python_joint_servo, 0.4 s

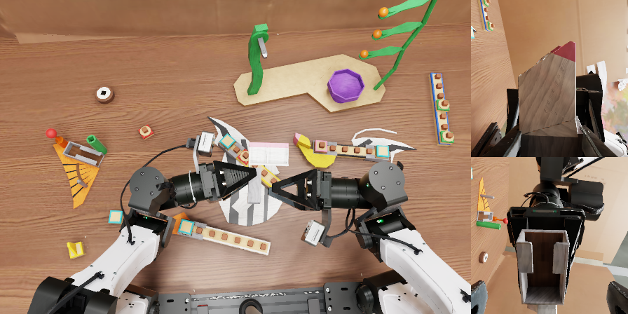R joints 15 65 18 44 -70 -101, 207 -39 249, 11 99 0, -18 2 98, 83. L joints -19 76 21 60 62 -85, 239 10 250, 15 -99 4, -15 1 99, 38. Camera 44 46 888, 34 -2 -94, -6 -100 0
right.servo_j([0.254, 1.130, 0.321, 0.775, -1.226, -1.759])
right.gripper.move(0.083)
left.servo_j([-0.329, 1.335, 0.369, 1.045, 1.089, -1.484])
left.gripper.move(0.038)

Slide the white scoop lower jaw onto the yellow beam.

right.servo_j([0.258, 1.127, 0.301, 0.781, -1.218, -1.756])
right.gripper.move(0.084)
left.servo_j([-0.329, 1.330, 0.369, 1.045, 1.089, -1.484])
left.gripper.move(0.000)
